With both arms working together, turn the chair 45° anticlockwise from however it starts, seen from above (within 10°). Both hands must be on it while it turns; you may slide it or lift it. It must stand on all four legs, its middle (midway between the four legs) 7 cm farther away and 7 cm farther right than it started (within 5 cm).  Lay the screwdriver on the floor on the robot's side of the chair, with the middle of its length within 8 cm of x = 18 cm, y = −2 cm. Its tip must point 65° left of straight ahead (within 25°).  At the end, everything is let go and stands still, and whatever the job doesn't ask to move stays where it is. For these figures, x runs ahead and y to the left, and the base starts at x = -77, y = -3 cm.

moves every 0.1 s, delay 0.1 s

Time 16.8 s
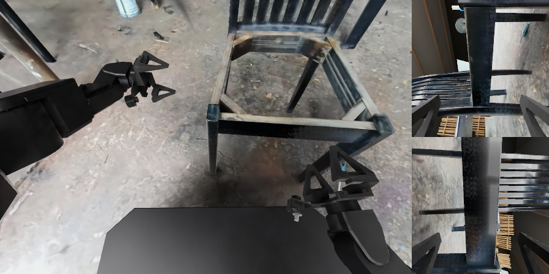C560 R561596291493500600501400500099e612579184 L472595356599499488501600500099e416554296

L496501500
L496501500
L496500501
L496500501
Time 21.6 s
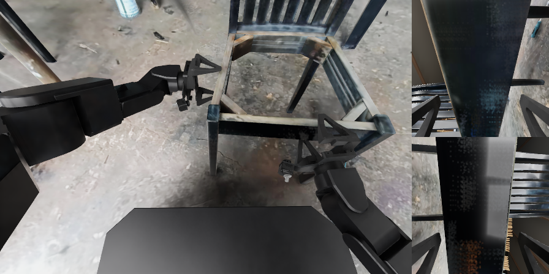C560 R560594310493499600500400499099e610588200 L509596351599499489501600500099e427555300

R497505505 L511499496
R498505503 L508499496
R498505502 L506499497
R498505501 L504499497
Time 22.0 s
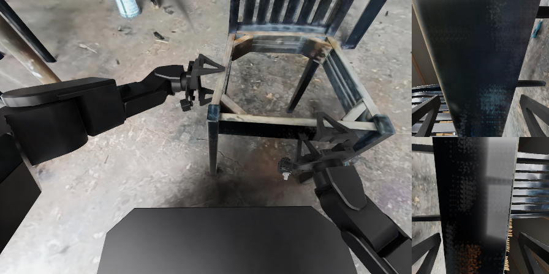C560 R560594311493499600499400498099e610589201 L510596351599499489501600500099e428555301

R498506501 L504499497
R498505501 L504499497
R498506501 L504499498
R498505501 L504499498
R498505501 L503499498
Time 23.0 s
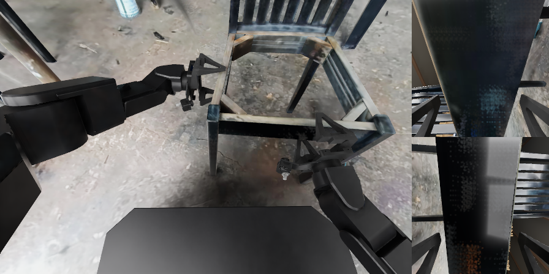C560 R560595311493499600500400499099e609589201 L511595351599499488501600500099e428555301

L503501498
L503501498
L503500498
L502500499
hold
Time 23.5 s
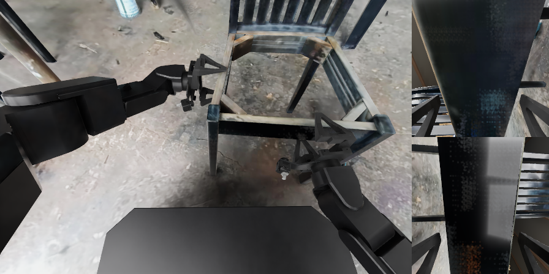C560 R560595311493499600500400499099e609589201 L511595350599500488500600500099e428555301

hold
R500500500500500500460 L501500499500501501460
R500500500500500500460 L501500500500501501460
R500500500500500500460 L501499500500500500460
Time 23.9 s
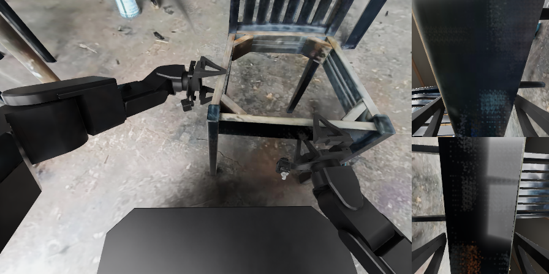C560 R560595311493500600500400500064e609589201 L511595350599501487499600500064e428555301

R500500500500500501460 L501500500500500500460
R500500500500500501460 L501500499500500499460
R500500500500500500460 L501499499500500499460
R500500500500500500460 L500500499500500499460
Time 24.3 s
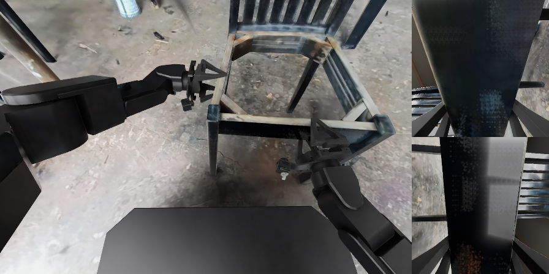C560 R560595311493500600500400500064e609589201 L511596350599501487499600500063e428555301

R504499502500498500490 L502500498500498500490
R508499503500496501490 L504500496500496500490
R516500506500493500490 L506499491500494499490
R522502508500492499490 L508500487500493499490
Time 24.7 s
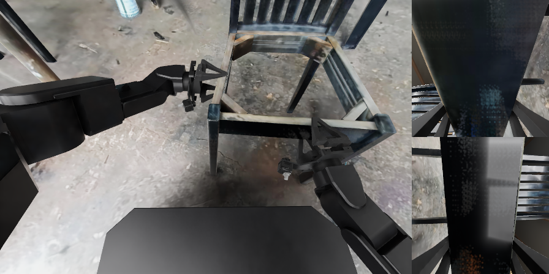C560 R561595312487499599501400499064e613587202 L513595351600501495499600500063e426555300

R529502512499490499490 L511501483500491499490
R533502516499488499490 L514500480500490499490
R536501519500487498490 L515500477499490499490
R536502520500488498490 L516500476499490499490
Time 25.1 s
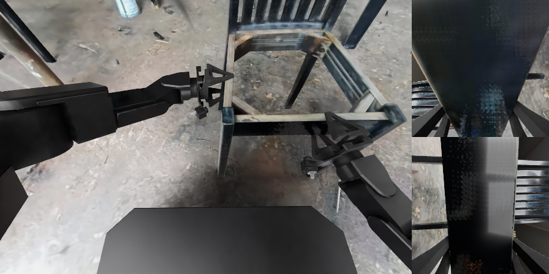C560 R571595317469498595503400499064e623578206 L518595348599501514498600501064e422556298

R536501521500488497490 L518499476499490498490
R536501522500488497490 L520499475499491498490
R536501524500488497490 L521498476499490498490
R537501525499489497490 L523499475499491498490
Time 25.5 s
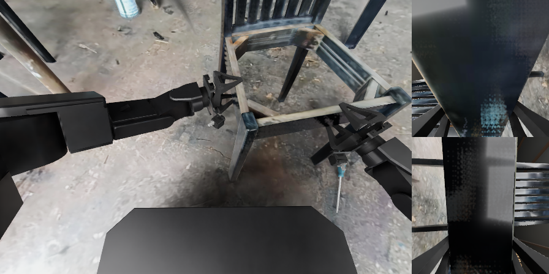C560 R581595324449498586503400499064e630572214 L523596345594502535498600501064e420558296

R537500527499490497490 L525499476499491498490
R538499528500490498490 L527499477500491498490
R527499519500495498490 L520499479500497498490
R525499518500496498490 L519499480499498498490
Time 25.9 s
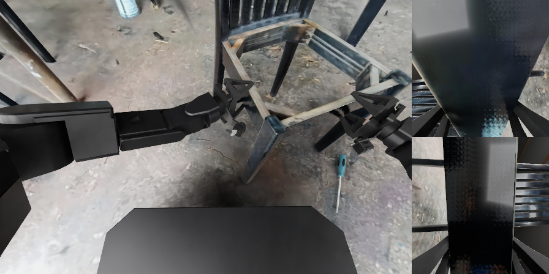C560 R591595332436498577502400499064e632569224 L530596341587501549498600501064e423562295

R523499517500494498490 L520499481499495498490
R526499521500495498490 L523498481499496498490e513518495
R518499513 L516499484e507514494
R515499511500499499490 L514499484500499497490
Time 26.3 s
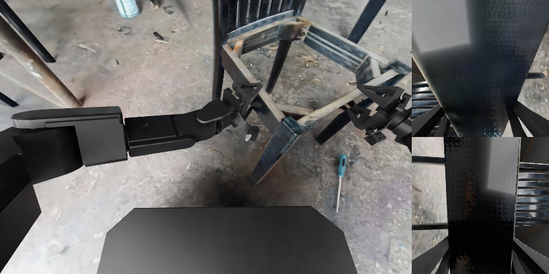C560 R596595336428499569501400499064e632569231 L534596340582502557497600501064e426565295

R515498511500498499490 L514499485500498497490
R516498513500499499490 L515499485499499498490
R515498511500500500490 L514499485499500498490
R513498509500500500490 L513499484
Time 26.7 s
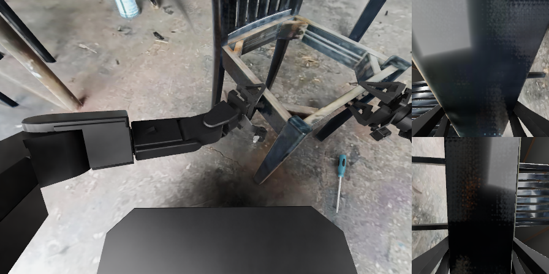C560 R598595339424499565501400499064e631569235 L536596339578501562498600501064e429567295

R513499509500500499490 L513499484499501498490
R513499510500500499490 L513500485499500498490
R514498510500500500490 L513499484499500498490
R512498508 L511499485
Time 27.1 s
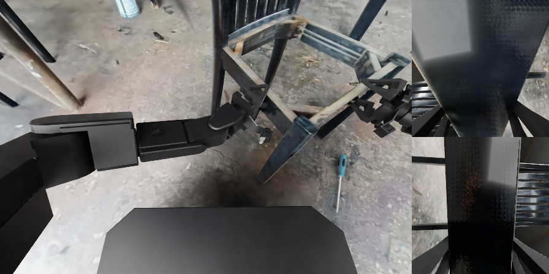C560 R600595341422499562501400499064e631569238 L538596339576501565498600501064e431568295

R509499505 L509499485499503498490
R508499504 L508499486499503497490
R508499504 L508499486499503498490
R508499504 L507500486499503498490
R508499504 L508499486499503498490
R508499504 L508499486499503498490
R508499504 L508499486499503498490
R508499504 L508499486499503498490
R508499504500503499530 L508499486499503497531
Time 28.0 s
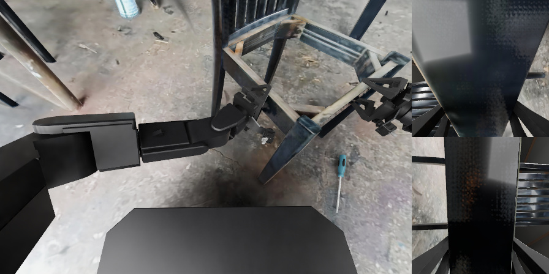C560 R600595341421499562501400499063e631569240 L539596339576501565498600501064e432568295

R508499504500503499530 L508499486499503497531
R506498503500502500527 L507500487499502498527
R503498500500500500507 L502505493498500499507
R503498500 L499507495
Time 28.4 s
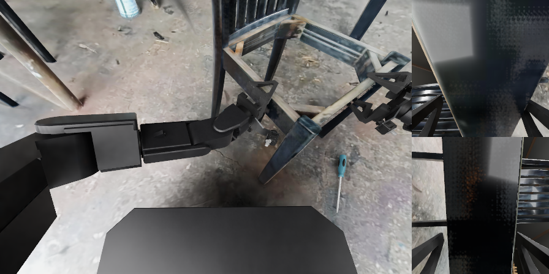C560 R602595343423499564501400500092e631569240 L541593336578499563500600503093e432568294

R503498500 L499507495
R503499500 L499508495
R512499492 L491508489
R520499485 L483508482
R529505478498501496500 L472508477
R536509473496502493500 L464511477497500501500
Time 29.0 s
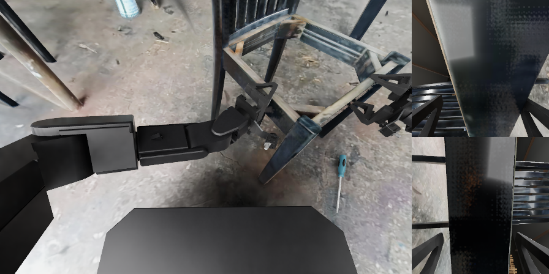C560 R605596339422500563500400500092e632567238 L537593332578498563501600503093e428568293

R536508474496502493500 L466510477
R525511481495502491489 L466508481
R515516487493502489489 L464507484
R508515488494500489494 L463508488
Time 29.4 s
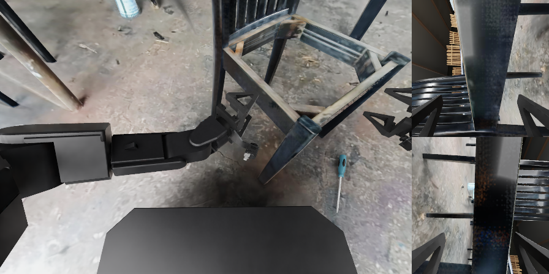C560 R615601332425514565488401507080e636562233 L525593327578498562501600502093e416566288

R503515489494499489493 L461509491
R500517490493499489493 L462509492e468498477
R499515489493499490500 L463509494e470498477
R500515489493499489500 L460507496498497500500
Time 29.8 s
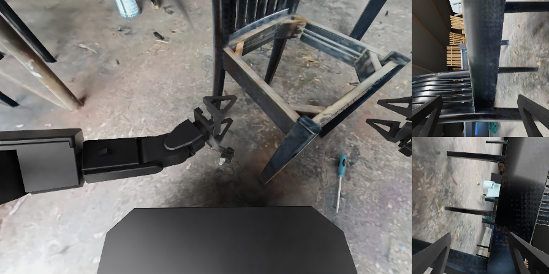C560 R616609330429530564475405517073e638559232 L511594325579499562500600502093e405563282

R500516489492498488500 L460504497
R499514490493498490500 L462504497
R499513490494498490500 L460507497
R499515490493499488500 L460506496
